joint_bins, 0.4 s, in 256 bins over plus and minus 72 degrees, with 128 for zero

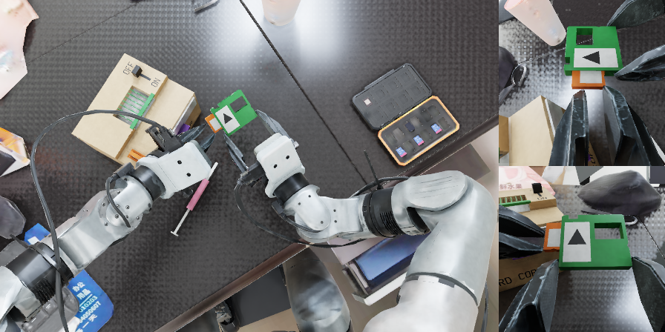R joints -49 -51 102 -4 53 -44 -56, 322 -99 96, 96 26 -14, 26 -97 1, 53. L joints -73 49 -93 0 -44 -4 2, 332 -41 105, 44 -80 -40, -85 -24 -46, 10. Camera 142 -47 720, 19 -6 -98, -35 -94 -1

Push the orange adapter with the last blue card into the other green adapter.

128 128 128 128 128 128 128 41 127 124 129 129 127 130 129 29
